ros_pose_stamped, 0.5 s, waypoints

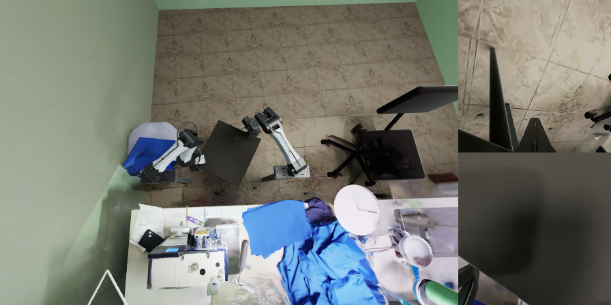R -131 -235 -290, -11 19 -97, 98 18 -8, 98. L -347 252 -277, -11 29 -95, -41 86 31, 0. Camera 90 23 997, -22 0 -98, 4 100 0
right_pose: {position: {x: -0.1312, y: -0.2347, z: -0.2903}, orientation: {x: -0.640, y: -0.760, z: -0.039, w: 0.105}}
right_gripper: {position: 0.0982}
left_pose: {position: {x: -0.3468, y: 0.2519, z: -0.2772}, orientation: {x: 0.214, y: -0.964, z: -0.155, w: 0.022}}
left_gripper: {position: 0.0000}

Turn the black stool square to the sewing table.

right_pose: {position: {x: -0.1721, y: -0.2379, z: -0.2859}, orientation: {x: -0.719, y: -0.684, z: -0.049, w: 0.112}}
left_pose: {position: {x: -0.2798, y: 0.2582, z: -0.2815}, orientation: {x: 0.279, y: -0.956, z: -0.087, w: 0.009}}
